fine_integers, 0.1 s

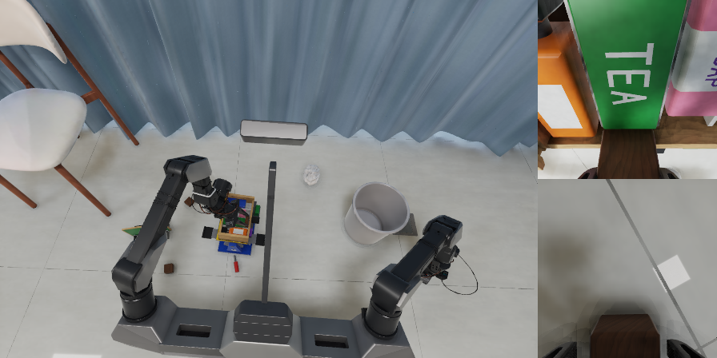R 158 -670 30, 1 0 -100, -89 45 -1, 57. L 295 88 180, -3 -65 -75, 100 -5 0, 36. Camera -122 -13 1284, 49 1 -87, 6 -100 2
15793,-66969,3005,-16416,26748,-71,5678,29542,8845,17996,18589,17622,-6922,3609

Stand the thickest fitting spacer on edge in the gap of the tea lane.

15683,-66686,2666,-16459,26758,32,5550,29541,9037,17119,18616,17659,-6826,0
